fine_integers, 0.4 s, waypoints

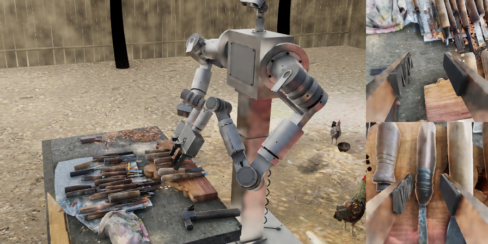R 372 -31 74, 50 -2 -87, -4 -100 0, 36. L 469 291 185, 50 -8 -86, -17 -99 0, 41. Camera 946 1674 908, -32 -88 -34, -94 34 0
37198,-3120,7375,30232,-609,8021,3605,46900,29094,18536,29824,-2567,8124,4140

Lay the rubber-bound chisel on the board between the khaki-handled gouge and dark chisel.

42503,-6547,13362,30254,-616,8074,3506,46902,29082,18547,29819,-2569,8116,4007
